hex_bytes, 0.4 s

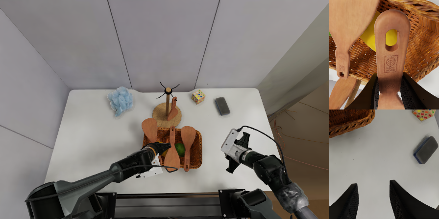R 276 715 189, -15 86 49, 43 -39 81, 35. L -34 764 198, 15 89 43, -93 27 -23, 25. Camera 915, 1 89 46, 100 -1 0

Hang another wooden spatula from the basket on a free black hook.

800800800800800800A7E6F17B87D19E07604EFFFF
